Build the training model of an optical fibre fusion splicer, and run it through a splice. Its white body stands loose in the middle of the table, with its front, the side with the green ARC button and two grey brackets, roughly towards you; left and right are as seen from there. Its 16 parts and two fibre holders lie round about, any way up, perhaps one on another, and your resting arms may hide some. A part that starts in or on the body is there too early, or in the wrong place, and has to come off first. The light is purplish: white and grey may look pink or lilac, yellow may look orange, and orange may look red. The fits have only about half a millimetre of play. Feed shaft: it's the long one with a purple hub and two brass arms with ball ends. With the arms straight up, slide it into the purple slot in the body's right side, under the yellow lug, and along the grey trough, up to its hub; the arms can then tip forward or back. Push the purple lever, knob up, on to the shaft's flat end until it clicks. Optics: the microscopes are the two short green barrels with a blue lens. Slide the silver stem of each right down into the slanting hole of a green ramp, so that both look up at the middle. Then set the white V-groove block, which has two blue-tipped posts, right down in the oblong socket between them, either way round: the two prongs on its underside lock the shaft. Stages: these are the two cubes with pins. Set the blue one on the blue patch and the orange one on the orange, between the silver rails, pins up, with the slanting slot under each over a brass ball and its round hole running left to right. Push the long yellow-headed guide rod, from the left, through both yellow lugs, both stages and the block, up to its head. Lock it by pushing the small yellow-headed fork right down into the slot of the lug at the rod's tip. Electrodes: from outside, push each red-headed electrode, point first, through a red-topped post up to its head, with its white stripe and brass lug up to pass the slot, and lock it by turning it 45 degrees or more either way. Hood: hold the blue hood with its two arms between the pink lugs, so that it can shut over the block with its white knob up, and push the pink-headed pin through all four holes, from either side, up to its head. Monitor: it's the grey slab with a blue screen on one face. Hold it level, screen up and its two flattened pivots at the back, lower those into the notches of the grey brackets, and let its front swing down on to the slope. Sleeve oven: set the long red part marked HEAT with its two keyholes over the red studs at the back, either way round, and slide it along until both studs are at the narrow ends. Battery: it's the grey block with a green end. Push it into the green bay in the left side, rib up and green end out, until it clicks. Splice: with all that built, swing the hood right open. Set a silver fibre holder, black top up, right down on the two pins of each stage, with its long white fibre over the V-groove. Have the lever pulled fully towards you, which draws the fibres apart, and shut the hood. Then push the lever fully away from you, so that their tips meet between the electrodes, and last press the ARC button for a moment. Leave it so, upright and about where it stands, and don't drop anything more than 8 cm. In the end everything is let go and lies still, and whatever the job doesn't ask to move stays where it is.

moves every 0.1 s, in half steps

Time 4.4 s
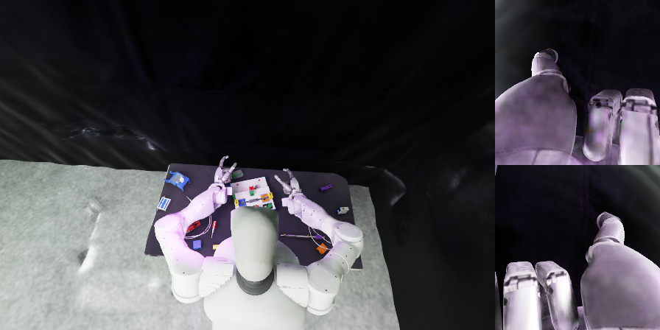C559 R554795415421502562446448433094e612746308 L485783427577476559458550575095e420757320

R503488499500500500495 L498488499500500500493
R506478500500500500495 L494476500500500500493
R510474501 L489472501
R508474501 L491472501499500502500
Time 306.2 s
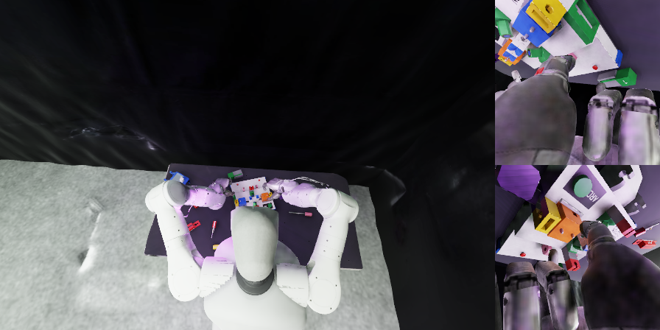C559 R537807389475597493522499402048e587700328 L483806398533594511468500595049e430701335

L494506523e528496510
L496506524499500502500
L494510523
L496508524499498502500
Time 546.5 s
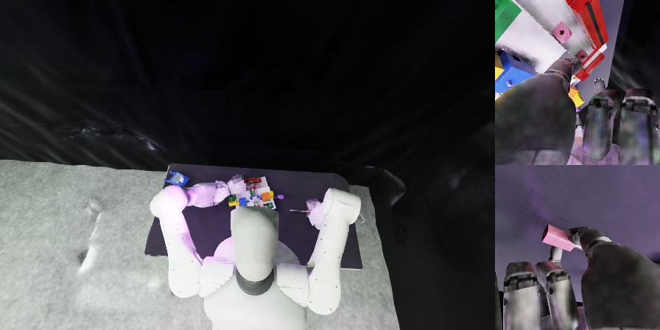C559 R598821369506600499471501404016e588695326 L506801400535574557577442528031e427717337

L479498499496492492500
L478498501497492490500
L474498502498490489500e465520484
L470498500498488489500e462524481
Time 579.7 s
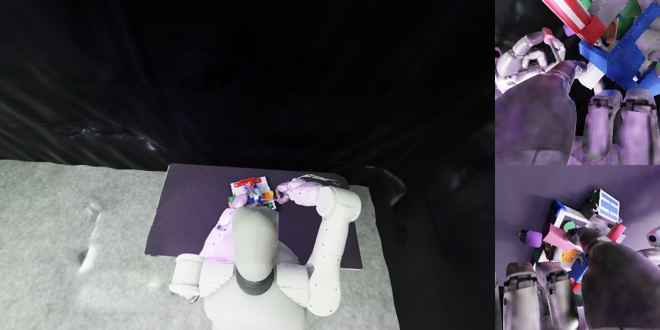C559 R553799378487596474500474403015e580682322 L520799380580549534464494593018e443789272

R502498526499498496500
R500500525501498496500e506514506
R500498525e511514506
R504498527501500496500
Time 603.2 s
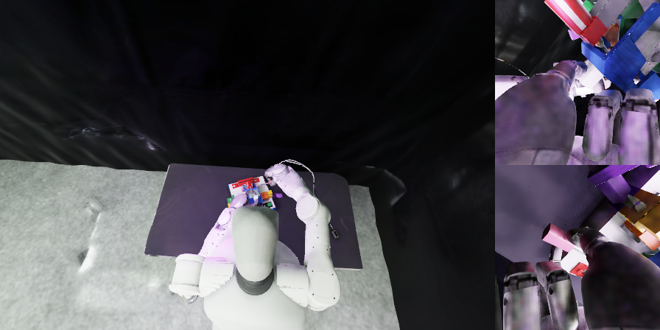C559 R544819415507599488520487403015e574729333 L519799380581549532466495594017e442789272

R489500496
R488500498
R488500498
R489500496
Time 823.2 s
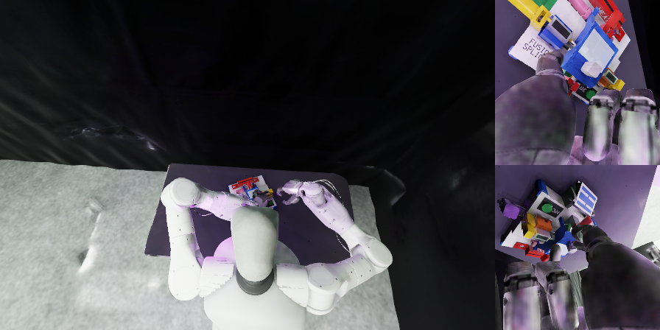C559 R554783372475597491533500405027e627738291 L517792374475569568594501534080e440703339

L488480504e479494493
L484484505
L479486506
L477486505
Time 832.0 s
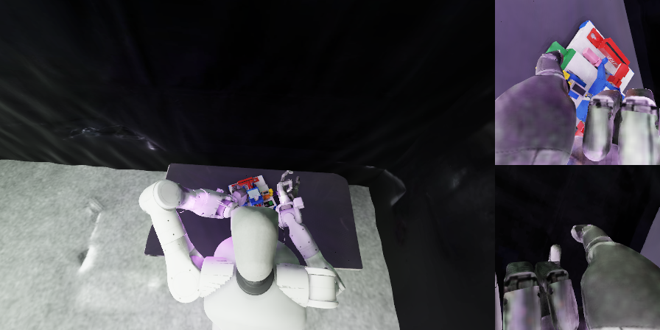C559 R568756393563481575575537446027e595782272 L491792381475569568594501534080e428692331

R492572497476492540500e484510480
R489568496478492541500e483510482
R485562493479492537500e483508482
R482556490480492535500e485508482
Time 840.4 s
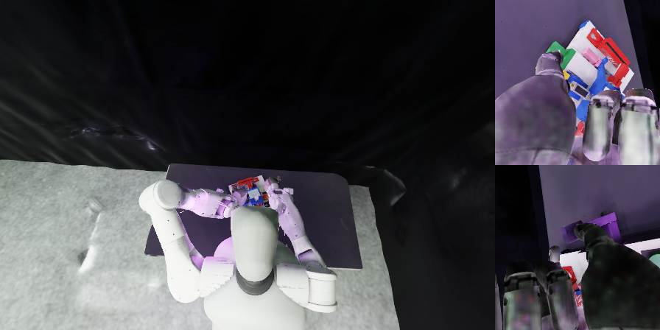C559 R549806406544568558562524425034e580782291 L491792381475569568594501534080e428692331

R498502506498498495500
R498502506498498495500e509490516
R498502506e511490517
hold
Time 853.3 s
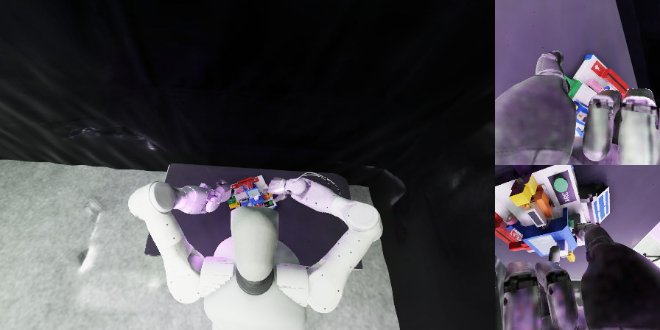C559 R539790379486599505574513434034e612705314 L472789386475569568594501534081e426681324

R514500509506498496500e501496498
R507500504e501498498
Re500500500
hold
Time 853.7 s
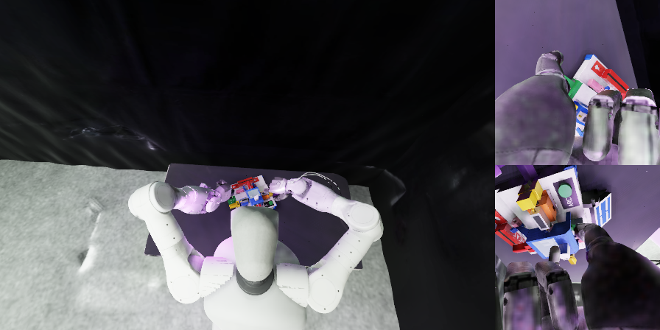C559 R541790380488599507575514435034e613705314 L472789386475569568594501534081e426681324

hold
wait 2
R500500500501500498464
R500500500501500498464
R500512500500500500495
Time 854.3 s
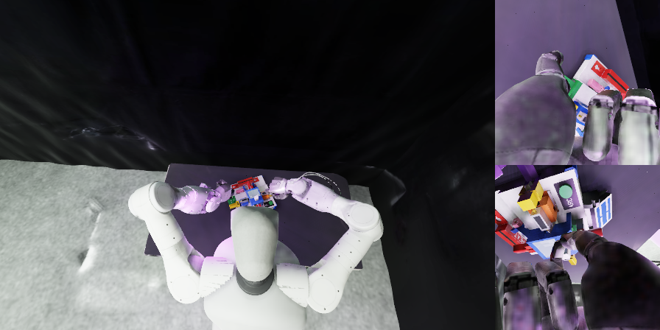C559 R541791380488599507575514435000e612705314 L472789386475569568594501534081e426681324

R500524500
R501528498
R498528499
R498526499
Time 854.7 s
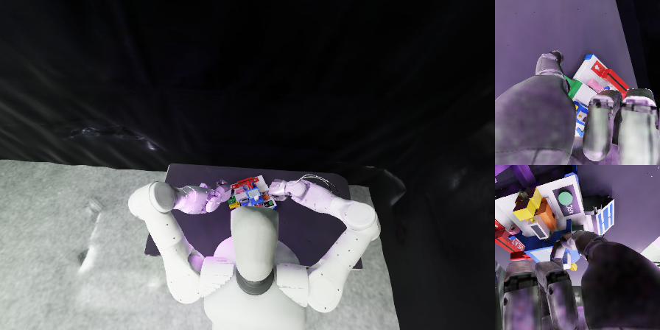C559 R541797380488599507575514435000e611708316 L472789386475569568594501534081e426681324

R500524500
R500522500
R498514499
R498514499
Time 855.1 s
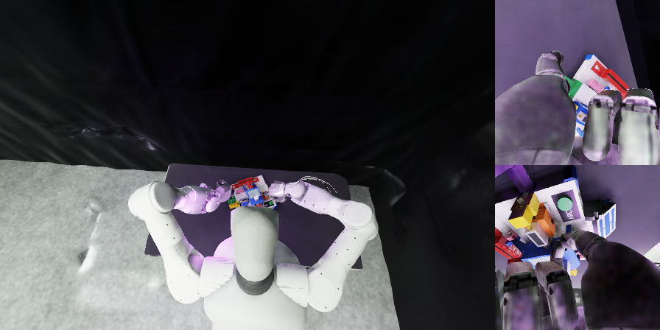C559 R541801380488599507575514435000e610710317 L472789386475569568594501534081e426681324

R500516500
R501516498
R500514500
R500514500
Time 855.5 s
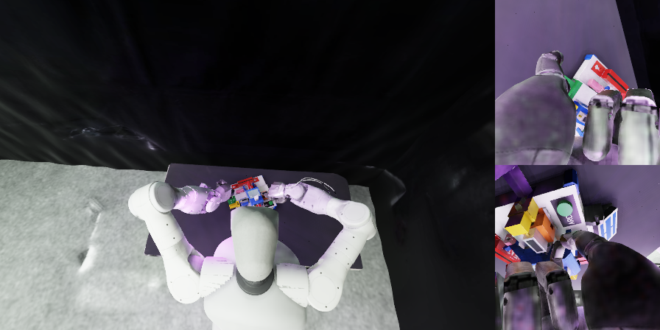C559 R541804380488599507575514435000e610711318 L472789386475569568594501534081e426681324

R498512499
R498510499
R500510500
R500508500
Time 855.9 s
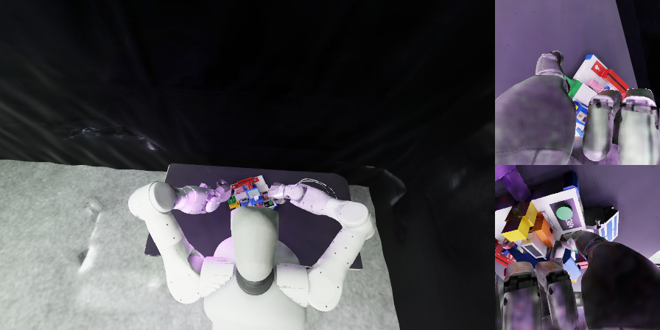C559 R541806380488599507575514435000e609713318 L472789386475569568594501534081e426681324

R498508499
R500508500
R500508500
R498508499
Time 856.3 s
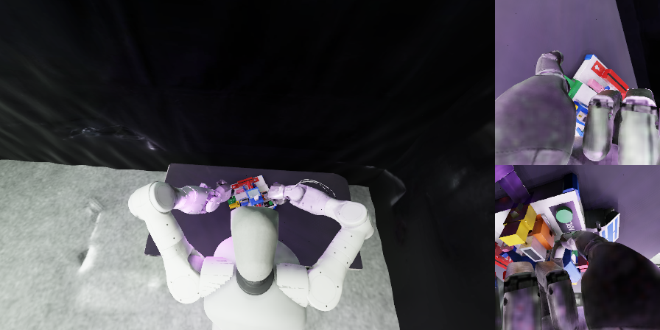C559 R541808380488599507575513435000e609713319 L472789386475569568594501534081e426681324

R498506499
R500506500
R500508500
R500508500
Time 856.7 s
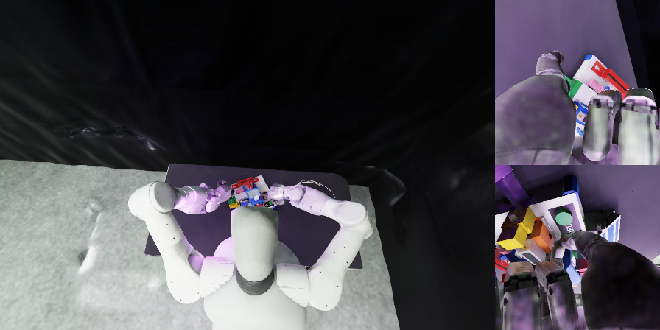C559 R541809380488599507575513435000e608714319 L472789386475569568594501534081e426681324

R500508500
R500508500
hold
hold
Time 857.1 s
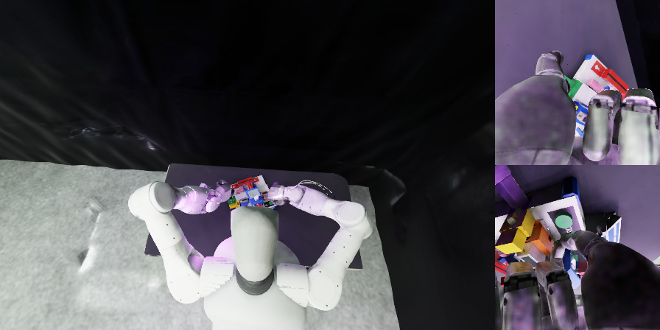C559 R541811380488599507575513435000e608715319 L472789386475569568594501534081e426681324

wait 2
R498506499
R500512500
R500514500
R500514500
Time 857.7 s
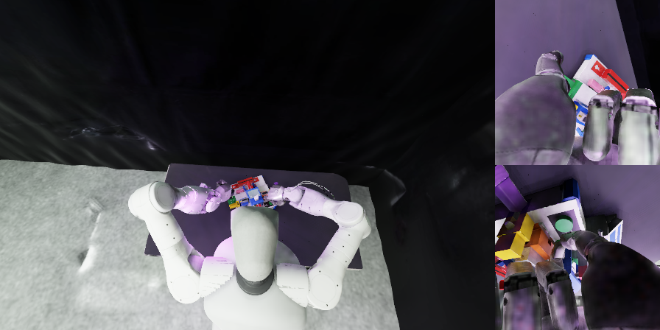C559 R541813380488599507575514435000e607716320 L472789386475569568594501534081e426681324

R500512500
R500506500
R498506499
R500508500
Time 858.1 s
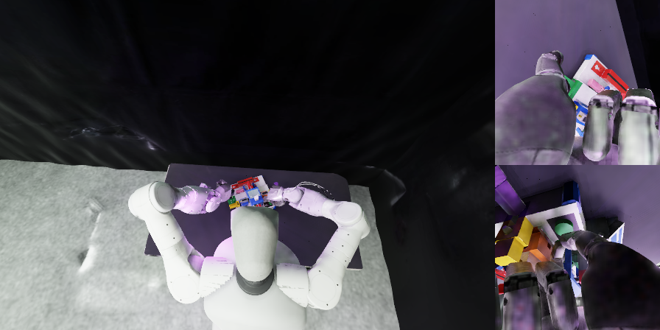C559 R541815380488599507575514435000e607717320 L472789386475569568594501534081e426681324

R500508500
R500508500
R500508500
R500506500
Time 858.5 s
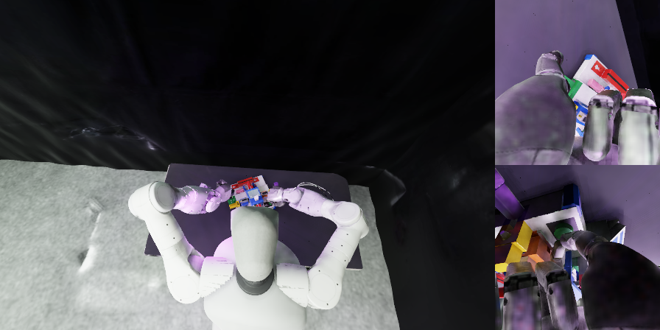C559 R541816380488599507575513435000e606718321 L472789386475569568594501534081e426681324

R500506500
R500506500
R499506497
R501508498
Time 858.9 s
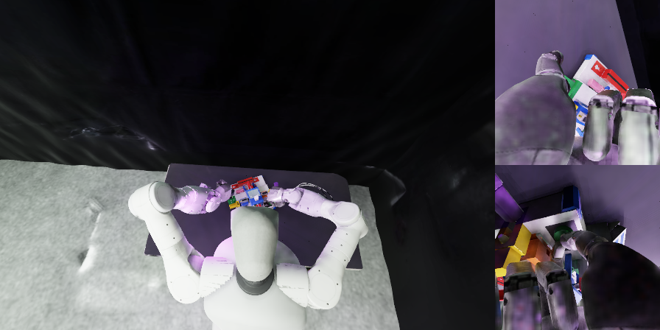C559 R541818380488599507575514435000e606719321 L472789386475569568594501534081e426681324

R500504500
R500504500
R500506500
R500508500
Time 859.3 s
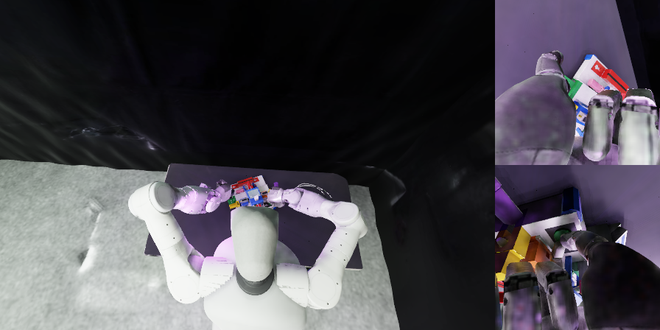C559 R541819380488599507575514435000e606720321 L472789386475569568594501534081e426681324

R500506500
hold
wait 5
R501490498
R501478498
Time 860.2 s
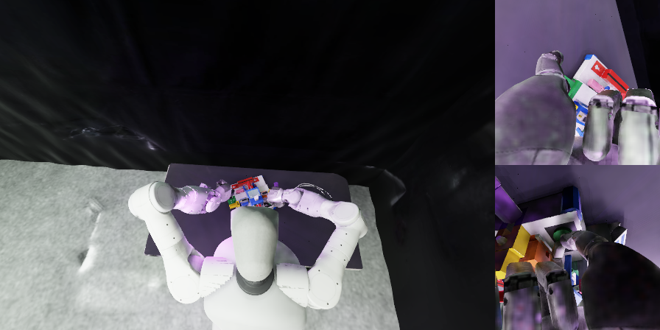C559 R541818380488599507575514435000e606720321 L472789386475569568594501534081e426681324

R500472500
R500482500
R502482501500498500514
R501474498500498500513
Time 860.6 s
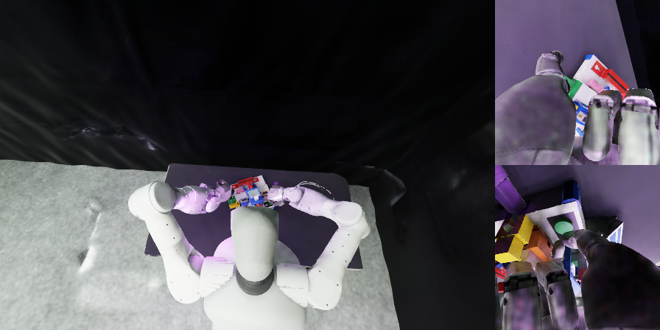C559 R541813380488599507575514436006e607716320 L472789386475569568594501534081e426681324

R500470500500500500508
R500472500
R500482500
R502482501498500499529
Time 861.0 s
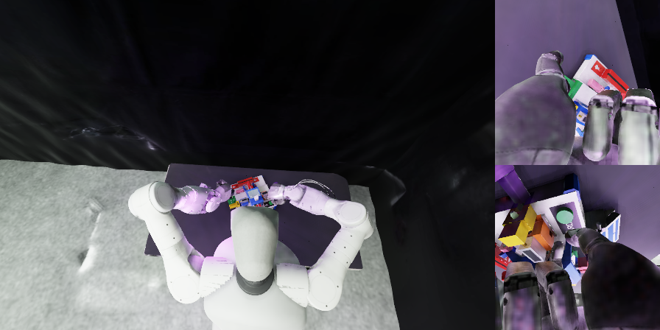C559 R541808380488599507575514436017e609713319 L472789386475569568594501534081e426681324

R501474498498500499529
R500470500500500500513
R500472500
R500472500
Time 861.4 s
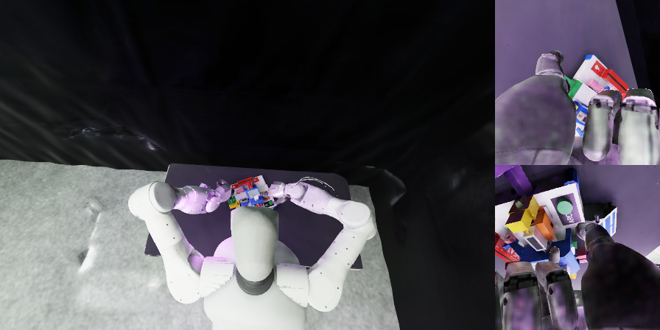C559 R541803380488599507576513436038e610711317 L472789386475569568594501534081e426681324

R500478500
R502492501
R501498498
hold
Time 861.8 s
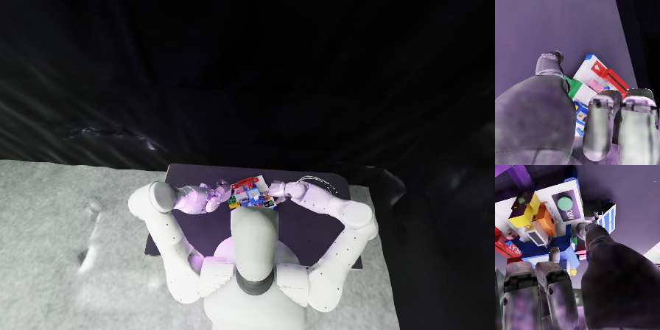C559 R541800380488599507576513436038e610709317 L472789386475569568594501534081e426681324

hold
hold
hold
hold
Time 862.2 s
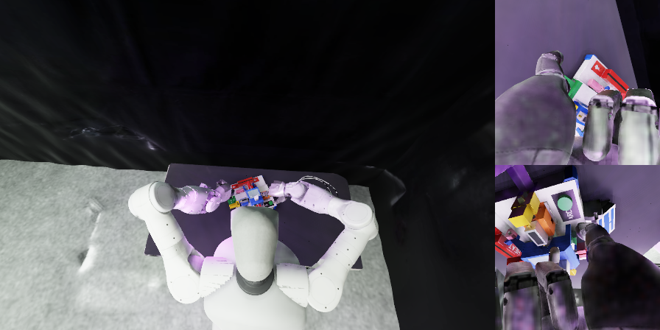C559 R541800380488599507576513436038e611709317 L472789386475569568594501534081e426681324

hold
hold
hold
hold
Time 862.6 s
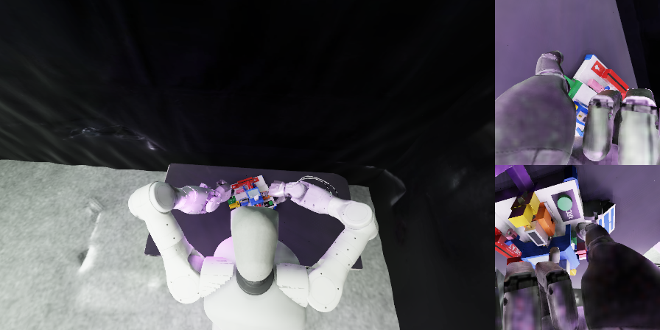C559 R541800380488599507576513436038e611709317 L472789386475569568594501534081e426681324

hold
hold
hold
hold
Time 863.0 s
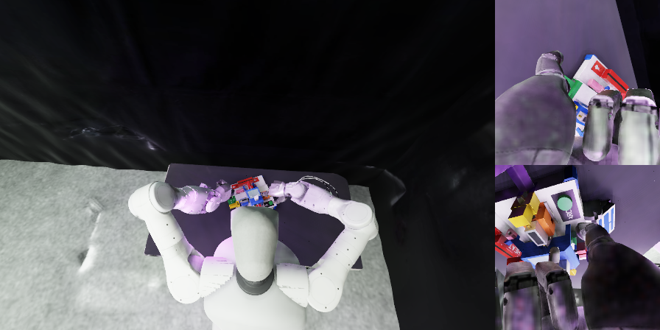C559 R541800380488599507576513436038e611709317 L472789386475569568594501534081e426681324

done
